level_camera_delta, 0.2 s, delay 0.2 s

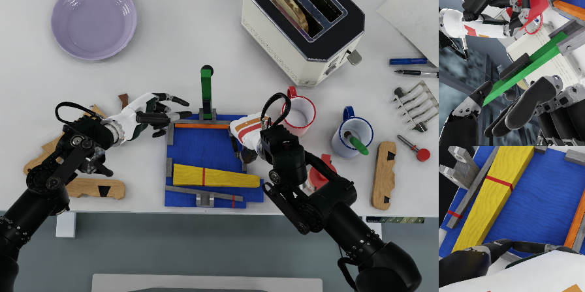R 36 1215 262, -41 87 -27, -36 12 92, 0, tips -48 117 191, -56 143 210, -54 106 159, -75 108 152, -95 111 146. L -67 1127 333, 95 -8 30, -12 80 59, 50, tips 34 101 189, 37 183 197, 42 129 142, 58 138 132, 77 145 123. Camera 1260, 0 97 22, 100 0 0

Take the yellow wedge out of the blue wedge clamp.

R500499501500500500500t500500500i500500500 L499518471520517522507t500500500i500500500
